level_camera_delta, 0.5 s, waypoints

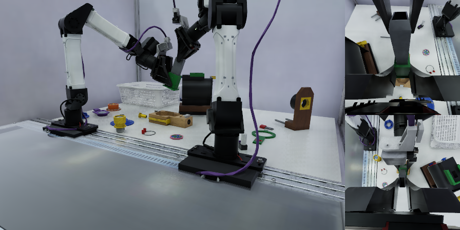R 31 9 1021, -71 61 36, 48 4 88, 21. L -1 108 1035, 81 36 -47, -49 -3 -87, 32. Camera 284, 0 23 97, 100 0 0

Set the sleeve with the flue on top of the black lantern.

R499503498497500500480 L501502498500500500468
